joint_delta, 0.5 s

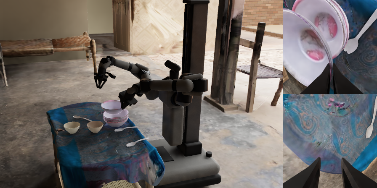R joints 33 106 77 -100 40 -40 -95, 463 -319 151, 27 31 -91, 61 68 41, 31. L joints -102 79 -80 -122 9 -24 -55, 393 102 149, 27 -42 -87, -46 73 -50, 4. Torso joints 80. Base. Camera 788 1734 846, -28 -90 -34, -95 30 0

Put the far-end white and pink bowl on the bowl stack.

R494513477551497482488501 L488493485464499535517496 B500500500
